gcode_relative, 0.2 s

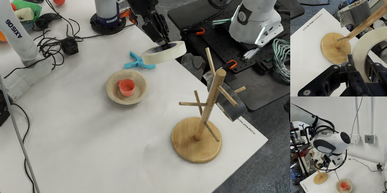R 455 108 283, -18 73 -66, 65 59 47, 23. Camera 761 551 823, -26 -50 -83, -88 47 0

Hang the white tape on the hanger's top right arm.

G91 G1 X-27.1 Y10.2 Z15.8 A6.4 B1.4 C-4.4 S0.0
